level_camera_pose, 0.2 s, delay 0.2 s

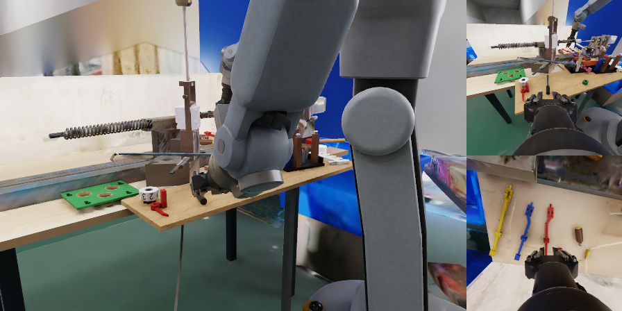R -53 255 1479, -22 96 18, -64 -1 -77, 27. L -59 258 705, -29 52 80, 94 1 34, 33. Camera 307, 0 25 97, 100 0 0
R487564620478596518436499423027 L485565426471552580594501534033

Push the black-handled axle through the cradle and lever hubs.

R487563622478596519435500424027 L485567429472553580594500533034
